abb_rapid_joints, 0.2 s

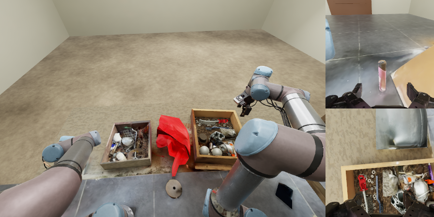R joints 65 -75 87 -102 -90 -106, 595 -427 234, 0 1 -100, -99 13 0, 82. L joints 116 -91 128 -78 -62 22, 60 618 124, -80 12 -59, 14 99 1, 87. Camera -47 60 922, 69 4 -72, 4 -100 -2
T_ROB_R: MoveAbsJ [65.1,-75.0,86.7,-101.7,-90.3,-106.3], vmax, fine, tool0;
T_ROB_R: g_MoveTo 81.6;
T_ROB_L: MoveAbsJ [116.3,-90.8,127.8,-77.8,-62.0,21.8], vmax, fine, tool0;
T_ROB_L: g_MoveTo 87.2;

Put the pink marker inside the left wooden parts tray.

T_ROB_R: g_MoveTo 82.0;
T_ROB_L: MoveAbsJ [116.8,-90.4,128.0,-77.5,-61.8,22.5], vmax, fine, tool0;
